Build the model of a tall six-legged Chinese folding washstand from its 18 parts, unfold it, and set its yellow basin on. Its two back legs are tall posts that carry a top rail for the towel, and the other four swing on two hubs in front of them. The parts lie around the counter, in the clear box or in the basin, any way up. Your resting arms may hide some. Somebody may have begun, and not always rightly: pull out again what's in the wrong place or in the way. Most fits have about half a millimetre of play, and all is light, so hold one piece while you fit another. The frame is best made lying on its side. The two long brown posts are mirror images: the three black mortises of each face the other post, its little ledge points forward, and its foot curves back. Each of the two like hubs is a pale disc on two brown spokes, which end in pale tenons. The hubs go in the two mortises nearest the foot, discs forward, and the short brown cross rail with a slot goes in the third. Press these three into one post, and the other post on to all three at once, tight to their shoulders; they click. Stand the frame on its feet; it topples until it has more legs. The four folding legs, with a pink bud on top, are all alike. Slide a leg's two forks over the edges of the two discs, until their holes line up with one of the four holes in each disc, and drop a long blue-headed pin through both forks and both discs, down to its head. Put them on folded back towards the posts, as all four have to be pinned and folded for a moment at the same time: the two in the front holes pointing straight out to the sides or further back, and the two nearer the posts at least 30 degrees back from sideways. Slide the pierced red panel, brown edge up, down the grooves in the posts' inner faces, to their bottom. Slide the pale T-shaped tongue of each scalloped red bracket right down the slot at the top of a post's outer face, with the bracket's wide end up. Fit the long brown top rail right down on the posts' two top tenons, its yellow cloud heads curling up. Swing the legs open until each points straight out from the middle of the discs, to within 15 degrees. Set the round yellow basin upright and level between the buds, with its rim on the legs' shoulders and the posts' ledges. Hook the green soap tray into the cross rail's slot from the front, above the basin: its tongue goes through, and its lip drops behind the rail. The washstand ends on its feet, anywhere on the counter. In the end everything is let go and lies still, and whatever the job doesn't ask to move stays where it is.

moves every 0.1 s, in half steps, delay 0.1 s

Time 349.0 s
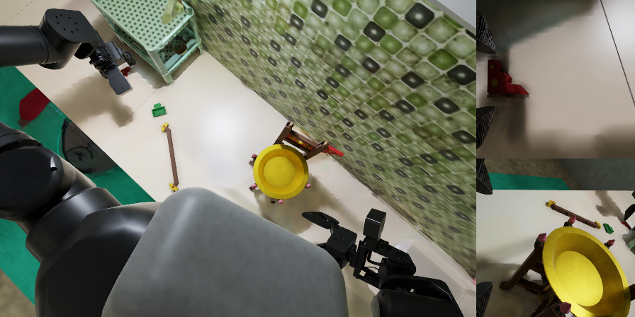C581 R534677232428557538569558543093e563629132 L399712363488597523413501450059e378586297

hold
hold
L503500500498502501460
L501500502498502501460
L501500502500500500460
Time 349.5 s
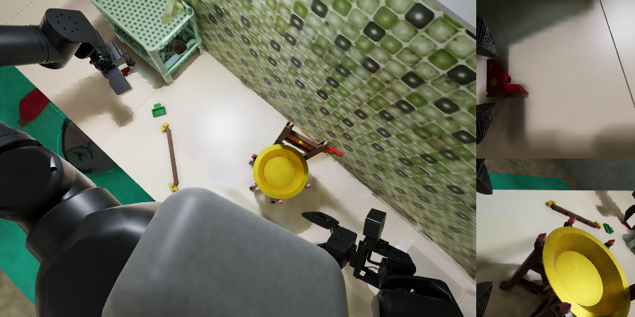C581 R534677232428557538569558543093e563629132 L399713363488597522413500451047e378586298

L500500503502500499460
L500500503502500499460
L497500500500500500460
hold
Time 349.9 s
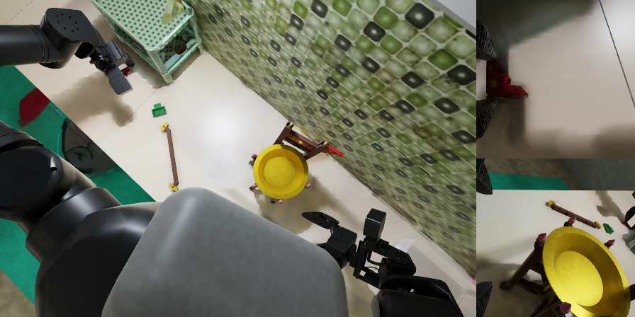C581 R534677232428557538569558543093e563628132 L399713363488597522413501451042e378586297

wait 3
R498496501510492494500 L497488500
R498492501519484486500 L497476500
R496490495530472477492 L493458501506504498490
R495486494540462470492 L487446503511508491490
R493484492545456464486 L461442497518512484490
